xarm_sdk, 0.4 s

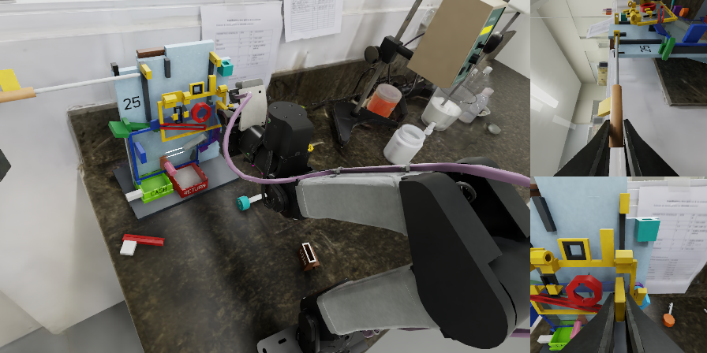R 403 -188 228, 98 18 -13, 18 -98 -1, 9. L 385 150 308, 66 -75 0, 0 0 -100, 13. Camera -34 6 597, 54 -41 -74, -41 -89 20
right.set_servo_cartesian([402.9, -188.2, 228.2, -175.2, -82.5, 5.4])
right.set_gripper_position(85)
left.set_servo_cartesian([385.0, 149.9, 308.0, -90.0, 0.0, -138.6])
left.set_gripper_position(122)

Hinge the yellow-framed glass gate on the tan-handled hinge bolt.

right.set_servo_cartesian([407.5, -182.2, 257.8, -170.0, -88.3, 1.4])
right.set_gripper_position(0)
left.set_servo_cartesian([385.0, 149.8, 307.9, -90.1, -0.1, -138.6])
left.set_gripper_position(0)
